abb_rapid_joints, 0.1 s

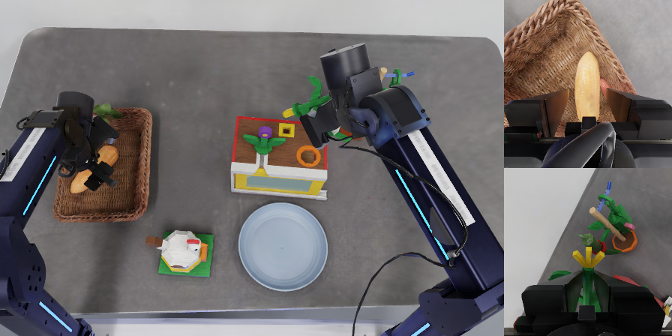R joints 25 100 110 -60 30 -100, 437 -193 296, 69 -21 -69, -69 -47 -55, 14. L joints 1 101 79 -56 -13 36, 364 346 85, 14 22 -97, 54 80 26, 51. Camera 11 10 865, 43 -3 -90, 0 -100 4
T_ROB_R: MoveAbsJ [25.1,100.0,109.8,-59.8,29.7,-99.5], vmax, fine, tool0;
T_ROB_R: g_MoveTo 13.6;
T_ROB_L: MoveAbsJ [1.4,101.4,79.0,-56.2,-12.5,36.1], vmax, fine, tool0;
T_ROB_L: g_MoveTo 51.1;

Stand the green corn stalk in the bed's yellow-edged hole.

T_ROB_R: MoveAbsJ [30.4,100.2,106.8,-48.4,35.0,-125.5], vmax, fine, tool0;
T_ROB_R: g_MoveTo 0.0;
T_ROB_L: g_MoveTo 51.9;
